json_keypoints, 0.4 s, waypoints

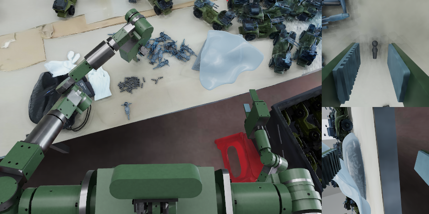R 400 -399 15, 93 0 -37, -37 3 -93, 86. L 604 78 28, 0 0 -100, -80 60 0, 30. Camera 20 -3 1099, 31 -2 -95, -2 -100 1
{"right": {"points": [288.0, -399.9, 59.6, 419.0, -400.9, 64.7, 380.0, -398.0, -33.8]}, "left": {"points": [604.5, 77.6, 148.2, 584.2, 92.8, 28.2, 624.5, 62.6, 28.1]}}

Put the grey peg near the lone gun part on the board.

{"right": {"points": [287.6, -400.5, 59.3, 418.7, -401.5, 64.3, 379.7, -398.7, -34.1]}, "left": {"points": [602.8, 77.3, 134.2, 582.4, 92.8, 14.3, 622.3, 62.6, 14.1]}}
